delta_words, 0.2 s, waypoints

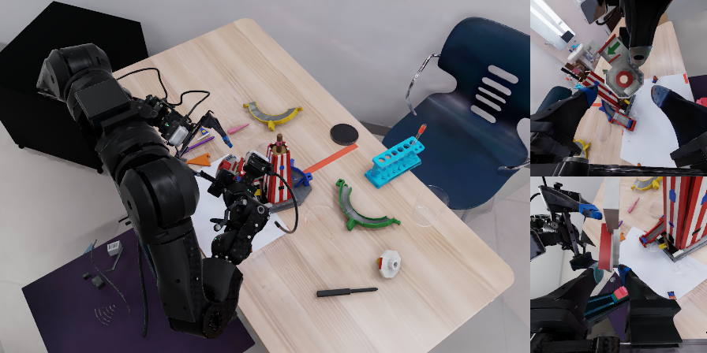R -82 901 620, -30 55 78, 77 62 -14, 23. L -99 899 668, 80 26 -55, -59 53 -61, 83. Camera 1094, 1 82 57, 100 -1 0

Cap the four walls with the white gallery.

R right 0 close 23 L right 8 near 5 tipright 1 open 1
